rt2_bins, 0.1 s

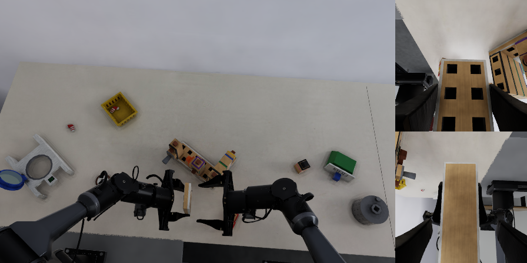R 186 -50 193, -1 86 -51, -100 -2 -2, 86. L 194 4 126, 1 -70 -71, 100 -1 1, 63. Camera 71 -36 966, 39 2 -92, 6 -100 0

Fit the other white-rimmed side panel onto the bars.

0 128 129 128 129 128 127 31 128 128 128 128 128 128 199
